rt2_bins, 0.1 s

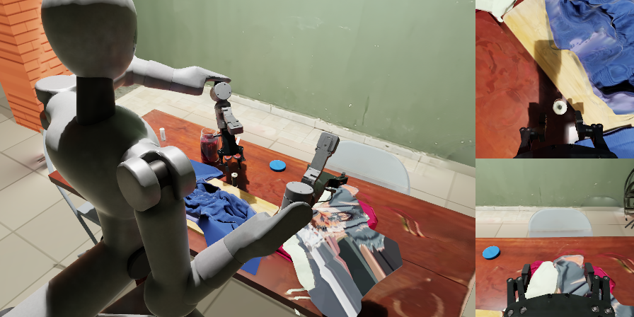R 461 -325 239, 92 26 -30, 27 -96 -1, 70. L 442 32 78, -21 -45 -87, -91 42 0, 37. Camera -295 -740 891, 57 57 -59, 71 -70 0

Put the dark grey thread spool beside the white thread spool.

0 128 128 128 128 128 128 0 127 127 124 128 128 128 116
